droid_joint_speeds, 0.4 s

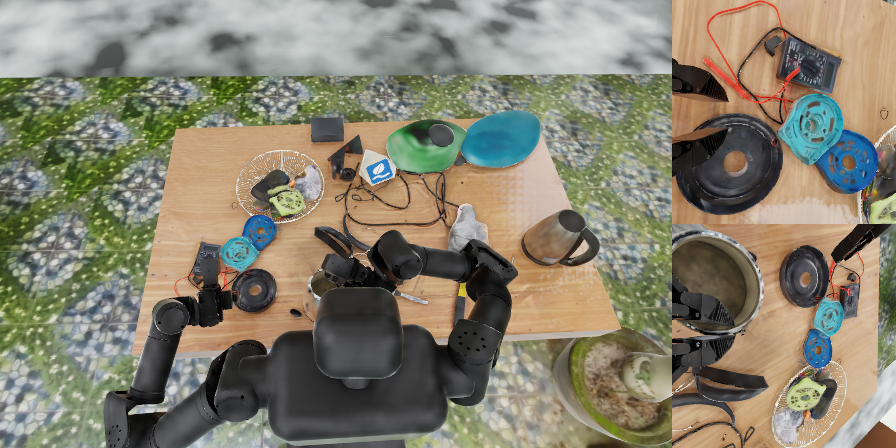R joints -60 -36 62 -134 -108 71 -57, 333 35 170, 43 49 -76, 88 -43 22, 9. L joints 31 50 34 -133 117 69 64, 304 370 77, 42 3 -90, 6 -100 0, 31. Camera -88 49 1253, 48 -3 -88, -5 -100 1

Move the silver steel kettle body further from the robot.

[-0.30, 0.02, -0.01, 0.03, -0.51, -0.05, -0.25, 1.00, 0.00, 0.00, 0.00, 0.00, 0.00, 0.00, 0.00, 0.69]
